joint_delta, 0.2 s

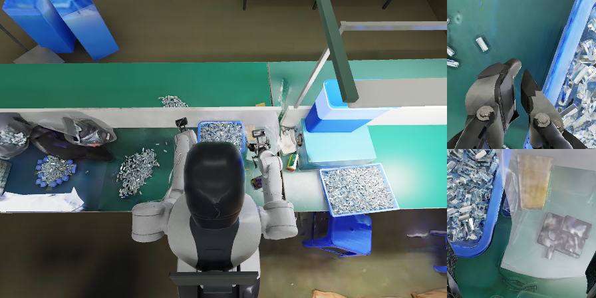R joints -89 -80 92 -125 -76 -3 63, 457 -230 189, 80 15 -59, 17 -99 -2, 121. L joints 62 -100 -84 -89 95 25 -78, 530 162 112, 49 2 -87, 30 -94 15, 0. Camera -45 -31 1319, 37 0 -93, -1 -100 0

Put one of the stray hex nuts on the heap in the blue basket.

L490500494520501515499528
